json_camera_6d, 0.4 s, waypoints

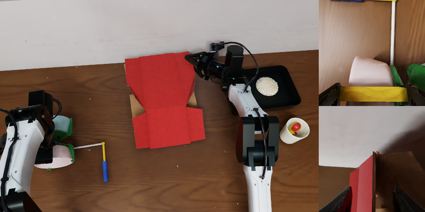R 114 -175 985, -82 -37 44, 30 39 87, 40. L -373 142 793, -42 47 78, -20 -88 43, 61. Camera 896, -1 -47 -88
{"right": {"position": [0.114, -0.175, 0.985], "rotation": [0.496, -0.842, 0.213, 0.296, 0.394, 0.870], "gripper": 0.040}, "left": {"position": [-0.373, 0.142, 0.793], "rotation": [-0.886, -0.026, -0.463, -0.196, -0.883, 0.425], "gripper": 0.061}}

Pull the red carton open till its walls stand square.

{"right": {"position": [0.103, -0.183, 0.992], "rotation": [0.510, -0.835, 0.207, 0.298, 0.398, 0.868], "gripper": 0.040}, "left": {"position": [-0.384, 0.156, 0.803], "rotation": [-0.868, -0.092, -0.488, -0.173, -0.865, 0.471], "gripper": 0.048}}
